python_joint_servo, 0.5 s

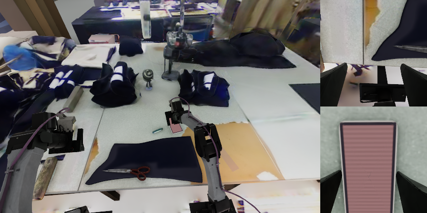R joints 13 134 104 -23 1 2, 552 -188 22, 59 11 -80, 18 -98 -1, 86. L joints 11 77 89 -74 4 10, 269 354 251, 47 1 -88, 0 -100 -1, 84. Camera -48 -41 853, 68 -5 -73, -8 -100 -1
right.servo_j([0.221, 2.342, 1.814, -0.394, 0.019, 0.037])
right.gripper.move(0.086)
left.servo_j([0.186, 1.347, 1.547, -1.288, 0.076, 0.171])
left.gripper.move(0.084)

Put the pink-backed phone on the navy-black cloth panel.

right.servo_j([0.225, 2.331, 1.786, -0.388, 0.018, 0.039])
right.gripper.move(0.087)
left.gripper.move(0.085)
